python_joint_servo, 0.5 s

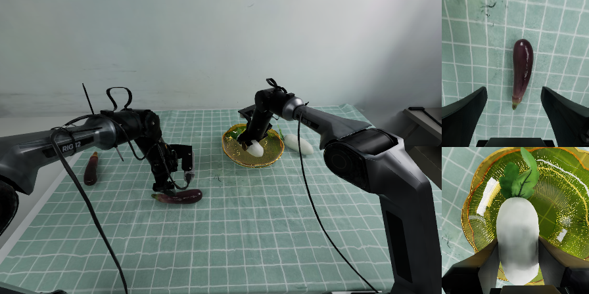R joints 24 133 -117 2 65 -9, 475 -79 74, 18 12 -98, 55 -84 0, 47. L joints -16 97 -67 -8 61 70, 299 182 98, -1 -7 -100, -99 -12 2, 81. Camera 6 28 539, 70 1 -71, -1 -100 -2
right.servo_j([0.420, 2.319, -2.040, 0.034, 1.131, -0.163])
right.gripper.move(0.047)
left.servo_j([-0.280, 1.699, -1.171, -0.132, 1.073, 1.228])
left.gripper.move(0.081)

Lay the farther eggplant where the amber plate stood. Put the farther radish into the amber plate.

right.servo_j([0.423, 2.363, -2.045, 0.024, 1.109, -0.158])
right.gripper.move(0.004)
left.servo_j([-0.304, 1.695, -1.145, -0.143, 1.044, 1.204])
